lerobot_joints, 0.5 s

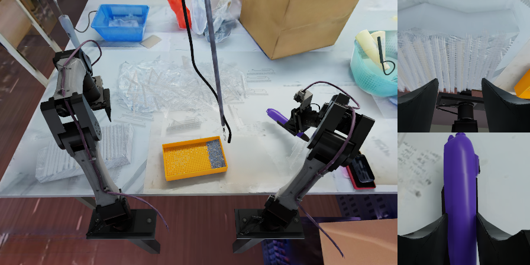R joints -35 111 71 -33 -52 -63, 379 -381 58, 60 53 -59, 62 -78 -8, 31. L joints 18 118 111 -84 0 2, 339 359 140, -2 -1 -100, 28 -96 0, 55. Camera -173 -2 838, 54 0 -84, 0 -100 0
{"right_j1.pos": -35.3, "right_j2.pos": 111.0, "right_j3.pos": 70.8, "right_j4.pos": -32.9, "right_j5.pos": -51.6, "right_j6.pos": -63.3, "right_grip.pos": 36, "left_j1.pos": 17.8, "left_j2.pos": 118.4, "left_j3.pos": 111.2, "left_j4.pos": -83.9, "left_j5.pos": 0.2, "left_j6.pos": 1.7, "left_grip.pos": 63}

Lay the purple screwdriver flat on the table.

{"right_j1.pos": -32.9, "right_j2.pos": 91.4, "right_j3.pos": 52.5, "right_j4.pos": -30.6, "right_j5.pos": -54.8, "right_j6.pos": -65.3, "right_grip.pos": 0, "left_j1.pos": 17.8, "left_j2.pos": 118.4, "left_j3.pos": 111.2, "left_j4.pos": -83.9, "left_j5.pos": 0.2, "left_j6.pos": 1.7, "left_grip.pos": 64}
